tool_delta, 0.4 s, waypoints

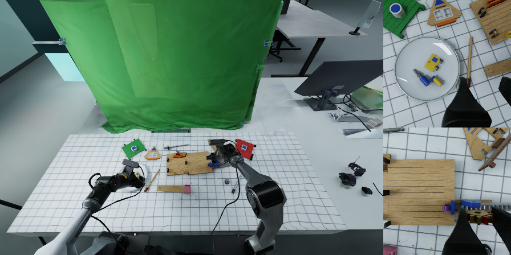R 136 807 457, -6 94 35, 99 2 12, 39. L -279 760 321, 18 87 45, 94 -2 -34, 50. Camera 899, -1 76 65, 100 1 0

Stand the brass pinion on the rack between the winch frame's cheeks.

R498506505498499500461 L500500500500500500501
